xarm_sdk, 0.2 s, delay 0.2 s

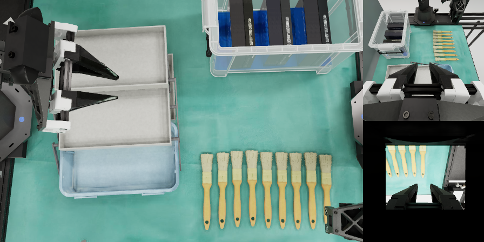R -210 -312 117, 1 -1 -100, -2 -100 1, 27. L -3 122 300, 0 -86 -52, -100 0 1, 27. Camera -150 0 799, 18 3 -98, 1 -100 -2
right.set_servo_cartesian([-210.2, -311.9, 117.0, 179.5, -0.3, -1.4])
right.set_gripper_position(361)
left.set_servo_cartesian([-2.7, 122.1, 300.3, 179.2, -58.9, -89.1])
left.set_gripper_position(360)

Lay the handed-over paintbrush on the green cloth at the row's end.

right.set_servo_cartesian([-211.4, -310.9, 119.0, 180.0, 0.2, -1.8])
right.set_gripper_position(368)
left.set_servo_cartesian([-2.7, 121.9, 300.1, 179.4, -59.0, -89.3])
left.set_gripper_position(365)
